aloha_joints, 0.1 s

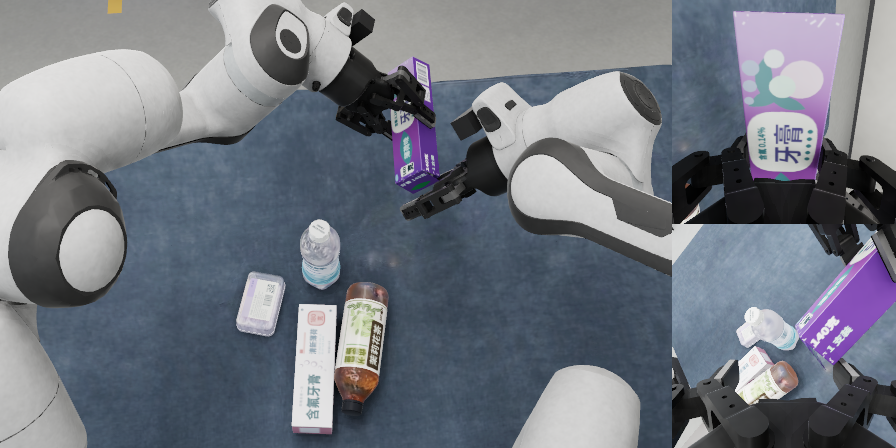R joints 59 -51 -69 -157 -12 140 -78, 404 -180 240, 13 62 -77, 64 -64 -41, 85. L joints 15 33 -48 -103 -34 128 -36, 522 -181 240, -28 -72 -64, -13 -63 77, 51. Camera -117 4 1195, 46 -5 -89, -12 -99 0
[0.255, 0.580, -0.834, -1.803, -0.590, 2.226, -0.631, 0.60, 1.021, -0.895, -1.210, -2.739, -0.208, 2.440, -1.357, 1.00]

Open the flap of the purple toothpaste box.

[0.255, 0.580, -0.834, -1.803, -0.591, 2.225, -0.631, 0.60, 1.002, -0.906, -1.178, -2.756, -0.206, 2.436, -1.338, 1.00]
